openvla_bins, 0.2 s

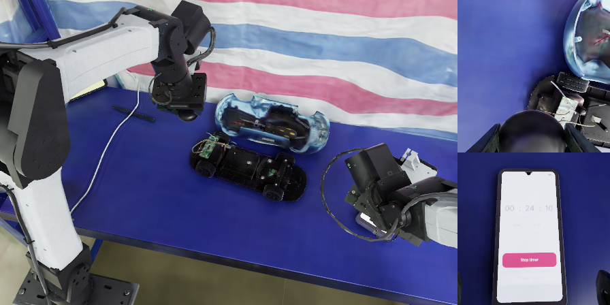R 314 102 702, 40 7 91, 77 51 -38, 98. L -88 -92 766, 9 38 92, 99 3 -11, 45. Camera 698, 1 -59 -81

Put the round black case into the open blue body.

128 128 128 128 128 128 254 141 124 132 128 132 132 0
